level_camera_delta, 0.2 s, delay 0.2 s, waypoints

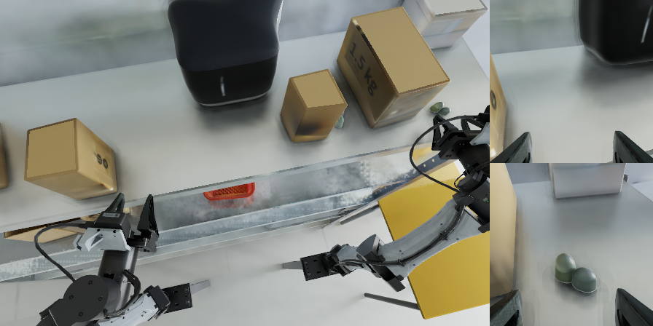R 478 545 315, -2 28 96, 100 1 1, 62. L -214 512 119, 5 11 99, 100 1 -5, 55. Camera 983, 0 93 36, 100 0 0

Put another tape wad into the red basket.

R505508531503499500500 L498500499500499500501
